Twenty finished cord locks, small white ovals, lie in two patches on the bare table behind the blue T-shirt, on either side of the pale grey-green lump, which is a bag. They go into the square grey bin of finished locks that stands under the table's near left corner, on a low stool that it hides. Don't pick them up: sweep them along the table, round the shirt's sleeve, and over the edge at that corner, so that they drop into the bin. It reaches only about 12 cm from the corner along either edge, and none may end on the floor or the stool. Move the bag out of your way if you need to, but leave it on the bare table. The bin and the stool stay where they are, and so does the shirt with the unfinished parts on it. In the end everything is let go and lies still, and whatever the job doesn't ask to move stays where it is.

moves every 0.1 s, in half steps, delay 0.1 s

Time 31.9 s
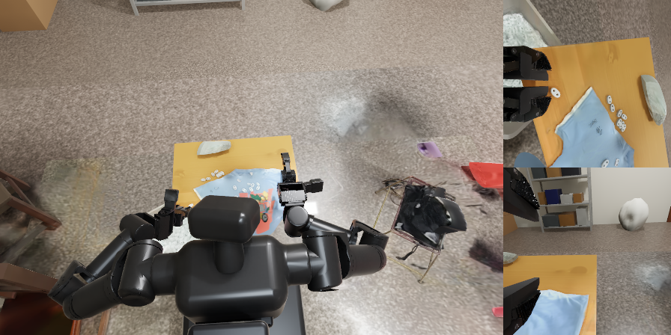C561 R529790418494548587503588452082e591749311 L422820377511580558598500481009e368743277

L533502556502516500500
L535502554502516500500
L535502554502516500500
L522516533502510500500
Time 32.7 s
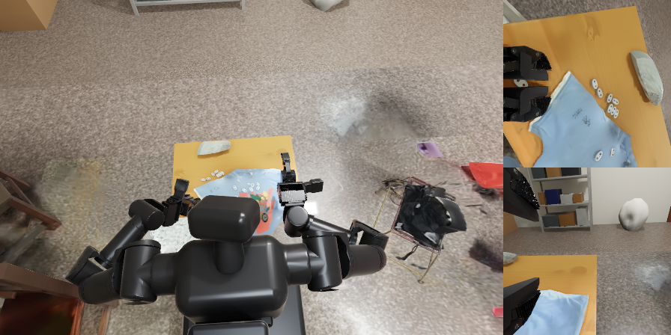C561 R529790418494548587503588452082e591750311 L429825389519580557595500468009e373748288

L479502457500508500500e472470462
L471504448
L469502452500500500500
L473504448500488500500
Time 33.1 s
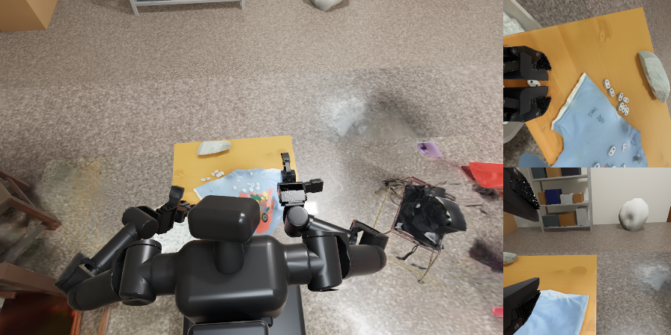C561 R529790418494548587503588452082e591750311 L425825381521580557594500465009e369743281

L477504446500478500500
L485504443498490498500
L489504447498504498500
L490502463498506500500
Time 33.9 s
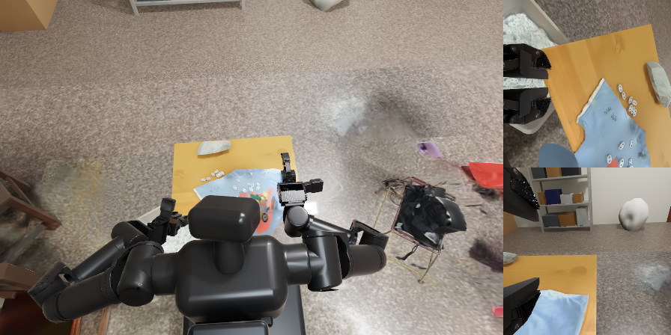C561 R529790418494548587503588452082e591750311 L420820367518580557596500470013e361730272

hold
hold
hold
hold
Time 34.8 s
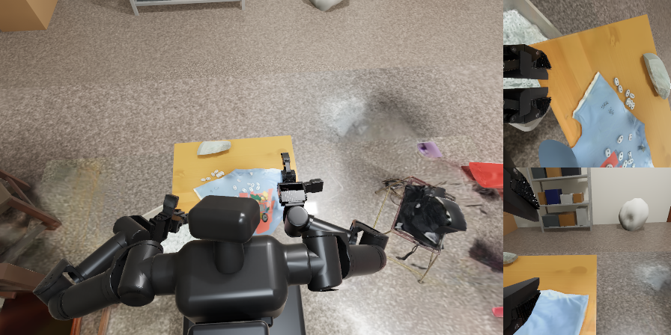C561 R529790418494548587503588452082e591750311 L424819371521581555593500464012e363734276

L540498563502518498500
L540498563502518498500
L538498560502516500500
L540498559502518500500
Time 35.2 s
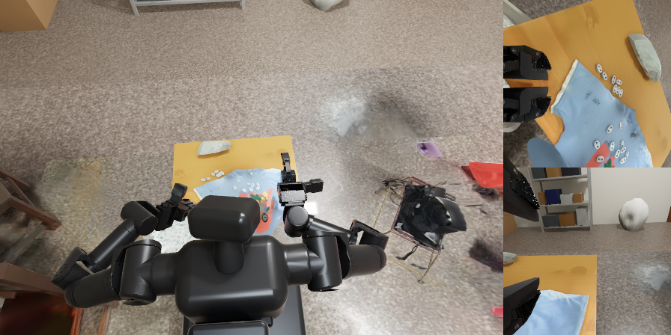C561 R529790418494548587503588452082e591750311 L432819382529580552588499452010e368742286

L540498559502518500500
L538500558502518502500
L540500559500518500500
L538500558500518500500
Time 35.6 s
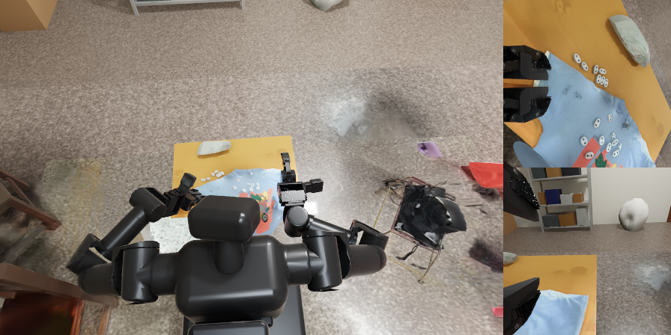C561 R529790418494548587503588452082e591750311 L440820393535580549581500441010e373747298

L536498560502518500500
L538500558502518500500
L541500557500518500500
L541500557500518502500
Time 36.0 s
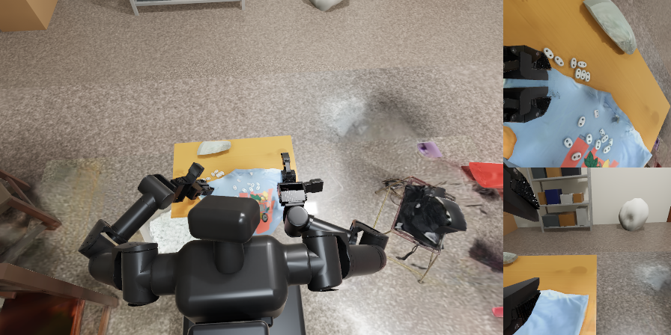C561 R529790418494548587503588452082e591750311 L448820403542580543573499432010e379748310

L538498558502518502500
L538498558502518500500
L536500558502518500500
L537500556500518502500
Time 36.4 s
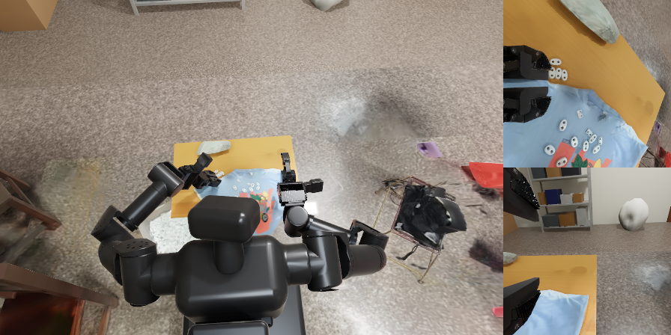C561 R529790418494548587503588452082e591750311 L456820414547580538563499423010e386746323

L539500556500518502500
L538500558502518500500
L536500558502516500500
L535502556500516502500
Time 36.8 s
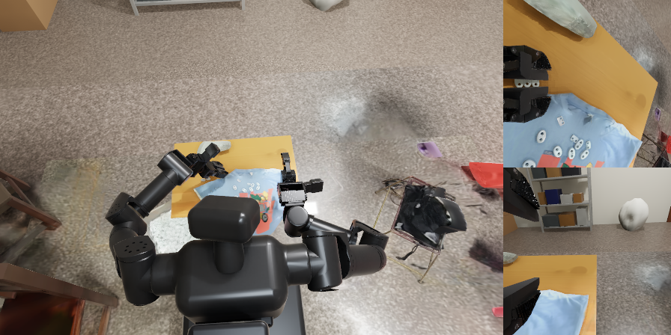C561 R529790418494548587503588452082e591750311 L464821425552580532553499415010e396743334

L520514535500510502500
L501530514
L483530491500504502500
L479518483500510500500
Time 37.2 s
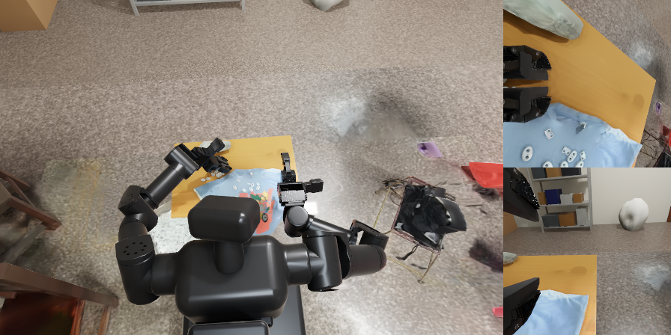C561 R529790418494548587503588452082e591750311 L468824431553580529548500412010e403742339

L459508475500516500500
L440508470500520502500
L428508469500516502500
L429504474500512502500
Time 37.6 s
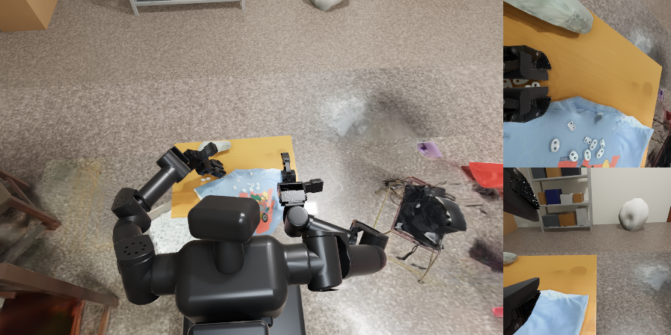C561 R529790418494548587503588452082e591750311 L460825426556579523537500407010e398741337

L429504476498504502500
L431504480498496502500
L431504480500486500500
L429504482500480500500
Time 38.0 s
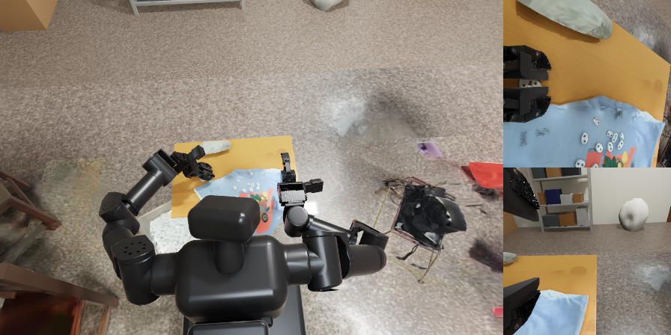C561 R529790418494548587503588452082e591750311 L447825422556580522537500407010e389740332

L429504478498470500500
L431502478498464500500e458512441
L442504472498462500500e462514438
L450502473500460500500
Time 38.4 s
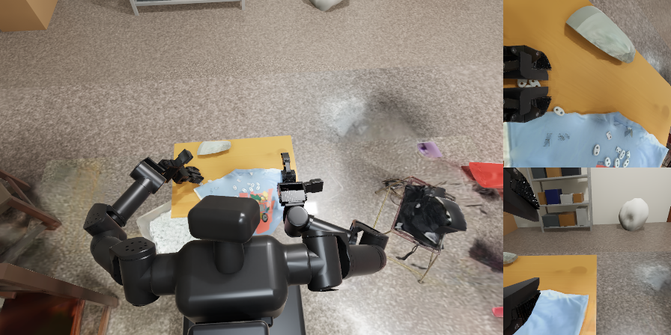C561 R529790418494548587503588452082e591750311 L435825419551580532553500415010e381740324

L458502469498460500500
L462502470498460500500
L468502468498460498500
L470502464498460498500
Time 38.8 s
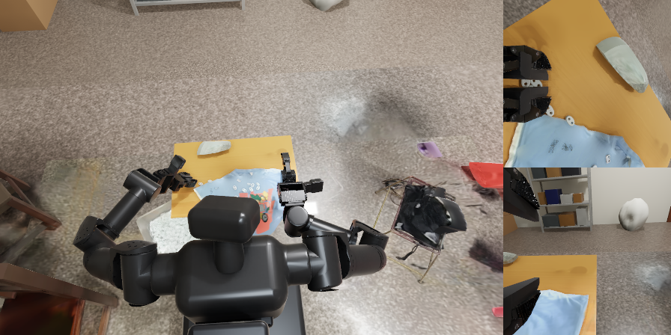C561 R529790418494548587503588452082e591750311 L425825414537580547578501437010e375743311

L473504458498460500500
L477504456500462500500
L481504447500462498500
L484504441498460498500
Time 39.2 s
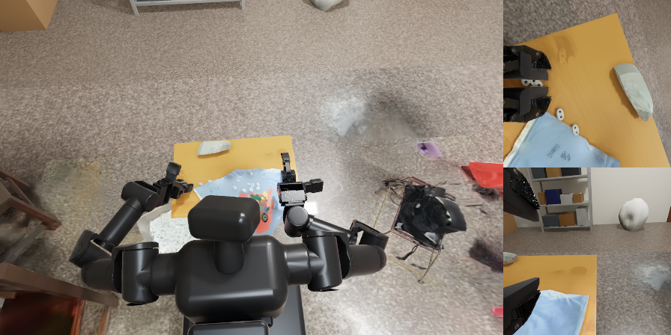C561 R529790418494548587503588452082e591750311 L420825408524580555591501459010e374746302

L490504433498464498500e515530427
L498502430498470498500e517528423
L501504424498478498500
L501504426498486498500
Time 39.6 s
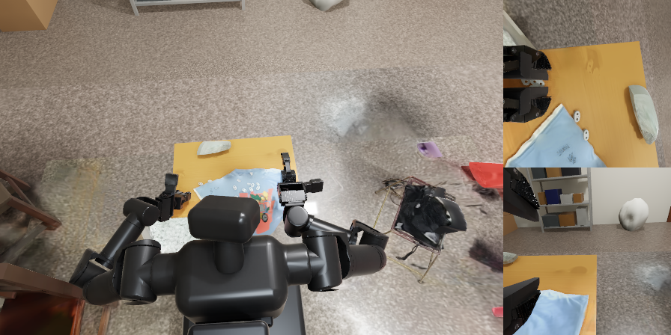C561 R529790418494548587503588452082e591750311 L417825394508580560599501485010e375751287

L501504426498498500500
L501504426500506500500
L501504426500516500500
L503506426498524500500
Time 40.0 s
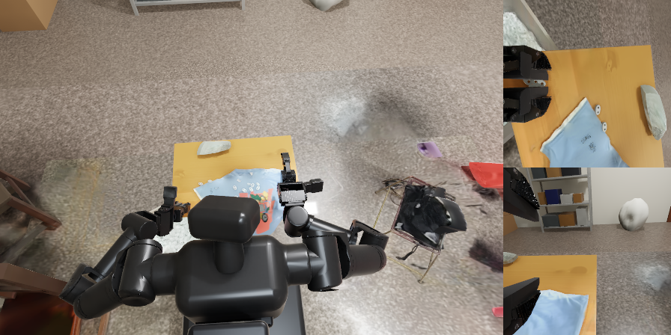C561 R529790418494548587503588452082e591750311 L418825381509579560599500486010e372747276

L497504454498516502500
L496504460498520502500
L501502456500528500500
L496502460500524502500
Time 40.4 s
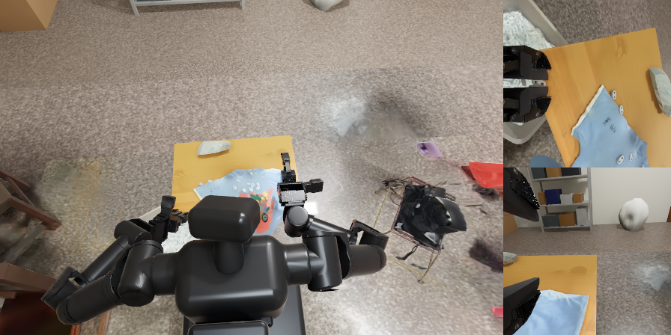C561 R529790418494548587503588452082e591750311 L418825372517580558596499474010e366739271

L498474474498512502506
L499442486500504500506
L498454498502502500505e488472495
L500488496e500498492
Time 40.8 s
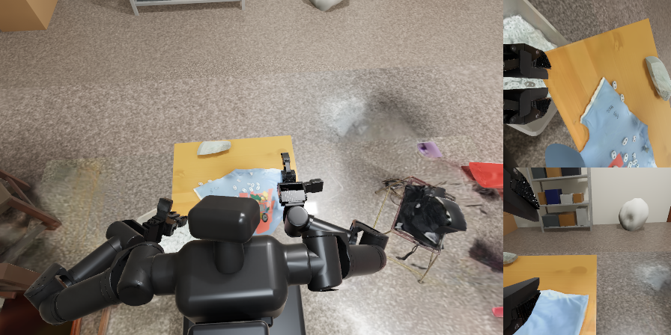C561 R529790418494548587503588452082e591750311 L418819367522580556593500463015e360728271

L500502496
hold
hold
hold
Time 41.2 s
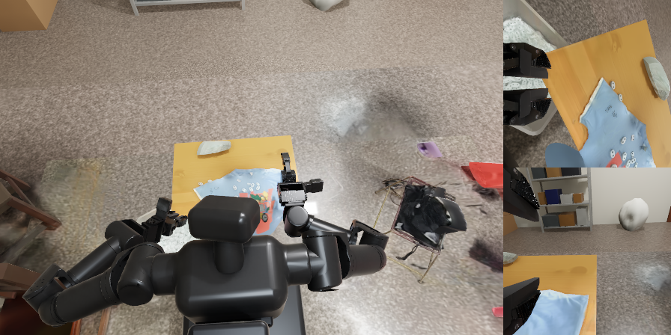C561 R529790418494548587503588452082e591750311 L418818366522580556593500463016e360728270

hold
hold
L513502521500502500494
L527502544500506500494
L534498564502508500495
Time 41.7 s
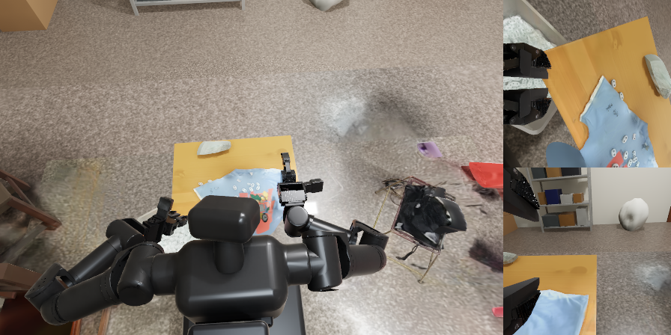C561 R529790418494548587503588452082e591750311 L419819368523580555592500462014e361730272

L532496568502508500500
L532498568502508500500
L532498566502508500500
L534498566502508500500
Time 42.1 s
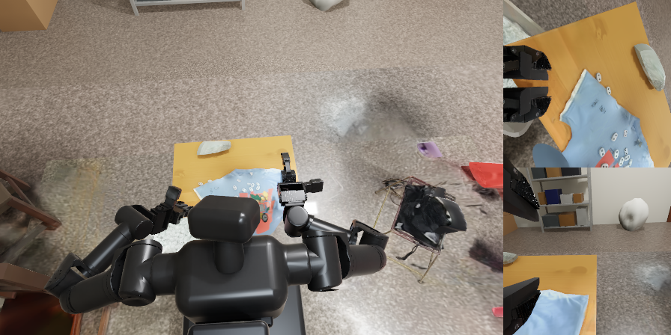C561 R529790418494548587503588452082e591750311 L425819378526580554590500457010e366740280

L534498564502508500500
L534498564502508500500
L532498564502508500500
L532498564502508500500
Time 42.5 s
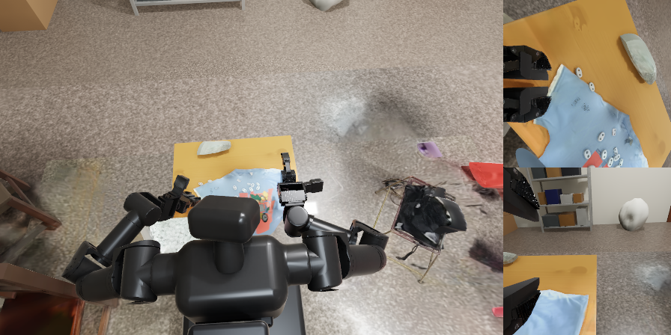C561 R529790418494548587503588452082e591750311 L432820389529580552588500452010e372747291

L532498564502508500500
L534498562500508500500
L532498562500508500500
L532498562502508500500
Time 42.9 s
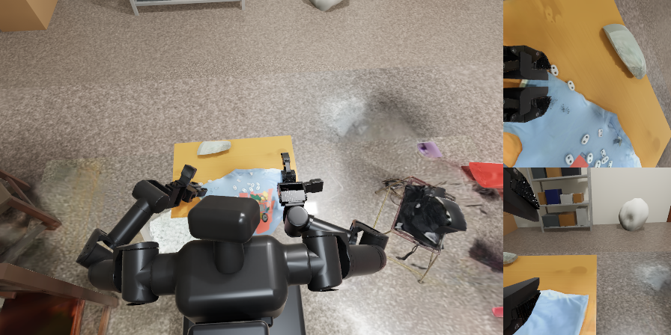C561 R529790418494548587503588452082e591750311 L439820402532580550584500446010e378750304

L532500562502508500500
L534500562502510500500
L532498564502510500500
L532498562502508500500
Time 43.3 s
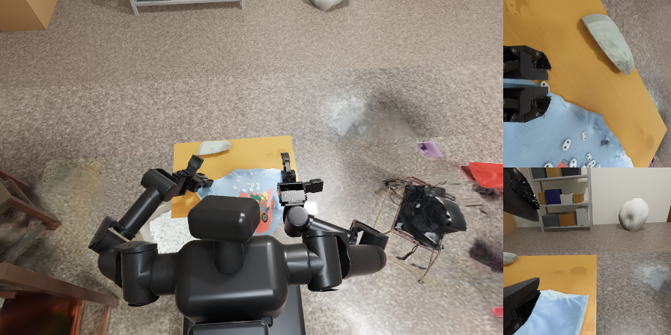C561 R529790418494548587503588452082e591750311 L445821413536580548580499441010e385750315

L532498562502508500500
L520512537498504498500
L503526514496502496500
L490526497494502496500
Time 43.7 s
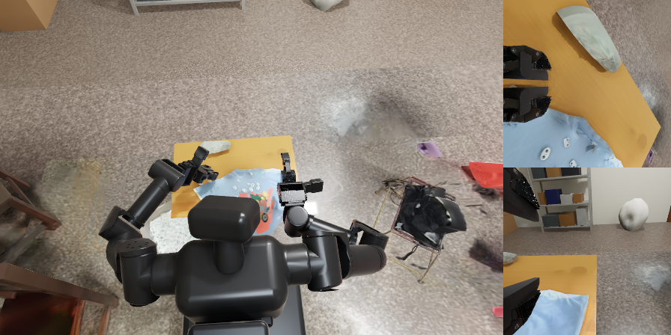C561 R529790418494548587503588452082e591750311 L450822422539580546578498437010e390749323

L484514495
L465502486500504500500
L448502473500508500500
L438506468500500500500
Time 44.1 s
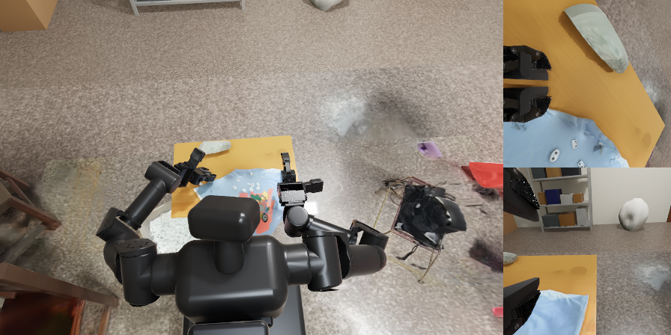C561 R529790418494548587503588452082e591750311 L446825420542580543576495435010e387748321

L440504468500494502500
L442504468500484500500
L436504470500476500500e479512445
L440502468498472500500e484516441
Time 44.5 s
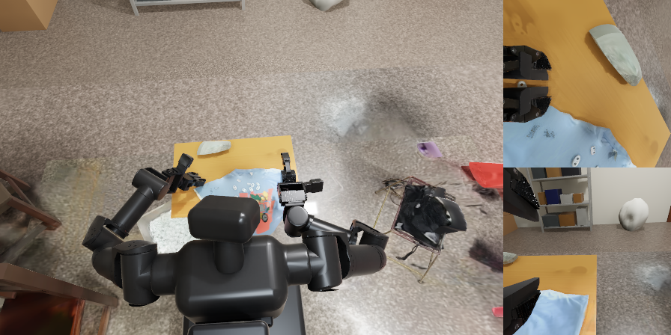C561 R529790418494548587503588452082e591750311 L434825414539579546580495440010e380747313

L442502466498470500500
L444502460500468500500
L449504455500468500500
L461506444500468502500
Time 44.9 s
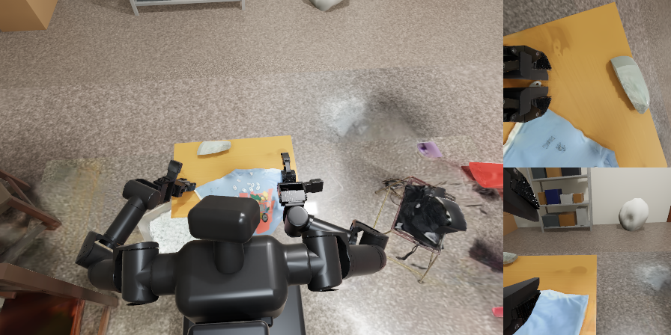C561 R529790418494548587503588452082e591750311 L423825408528579554591496459010e377750301

L470504438502468506500
L486504433500468506500
L496506432500468504500
L502504432500470500500
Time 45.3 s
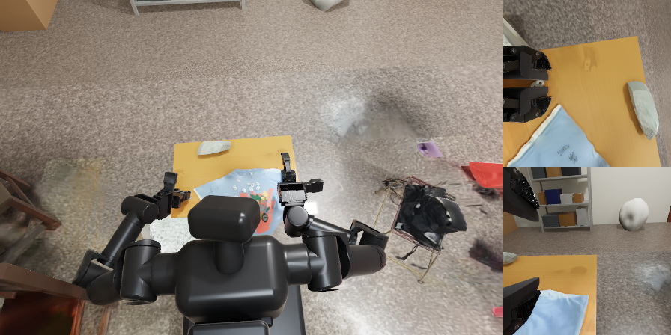C561 R529790418494548587503588452082e591750311 L417825398513580559598500479010e377753289

L502504430500470498500
L504502432498468498500
L508504430498468498500e553524425
L512502433500466498500e563524424
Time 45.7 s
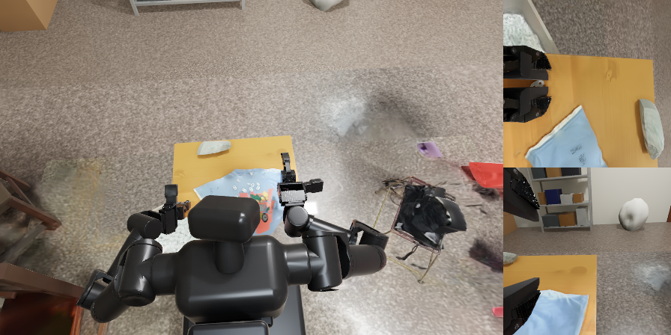C561 R529790418494548587503588452082e591750311 L417825383498580560600501503010e384757273

L510504432500462498500
L510504436500462498500
L508502440498462500500
L507472458498478500540
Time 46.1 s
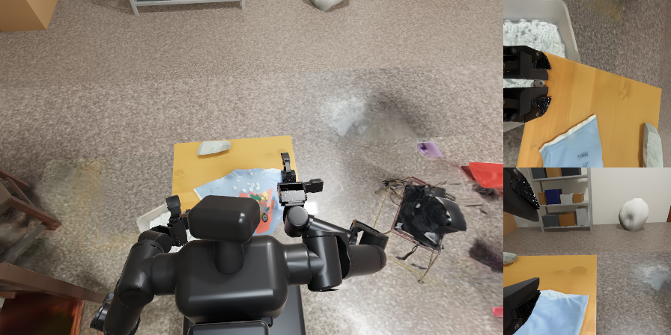C561 R529790418494548587503588452082e591750311 L418825372484579559597500526010e395760260

L509442479500494498540
L498426494502498500540
L499430490500498500540
L499430490500500500535
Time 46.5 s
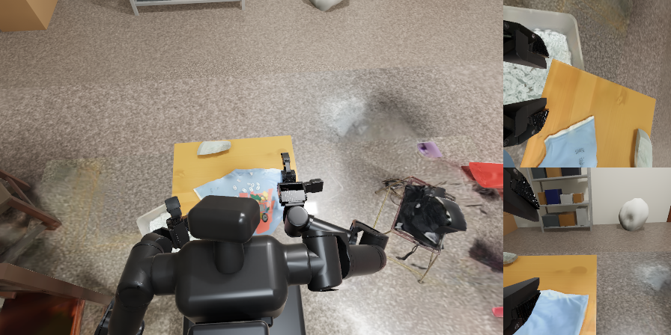C561 R529790418494548587503588452082e591750311 L419815365479580556594500535052e400761255

L499428490502500500525
L498456496502500500513e512504499
L498486500e514506499
hold
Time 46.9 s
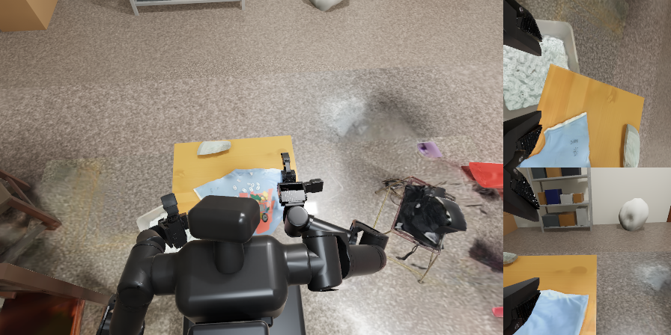C561 R529790418494548587503588452082e591750311 L419804364479580556594500535082e400761255

hold
hold
hold
hold
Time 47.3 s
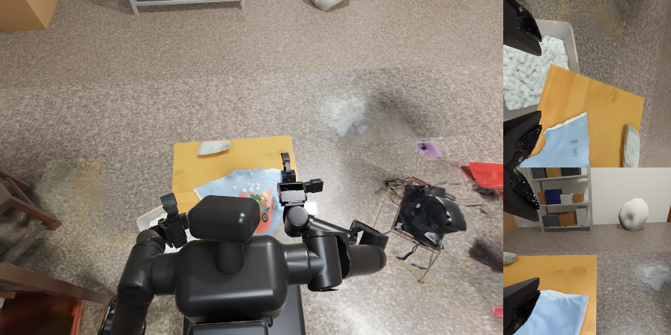C561 R529790418494548587503588452082e591750311 L419804364479580556594500535083e401761255

hold
hold
hold
hold
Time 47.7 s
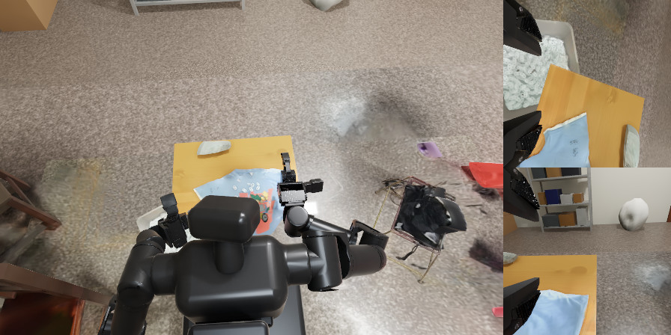C561 R529790418494548587503588452082e591750311 L419804364479580556594500535083e401761255

hold
hold
hold
hold
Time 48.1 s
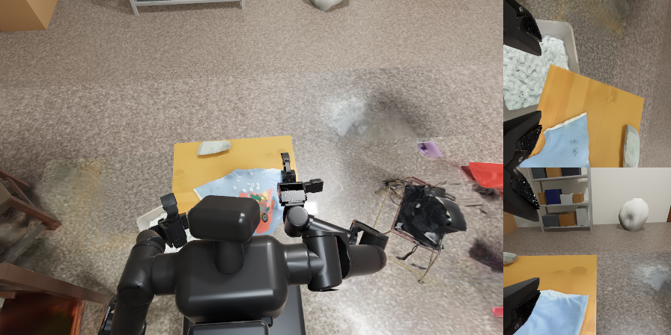C561 R529790418494548587503588452082e591750311 L419804364479580556594500535083e401761255

done
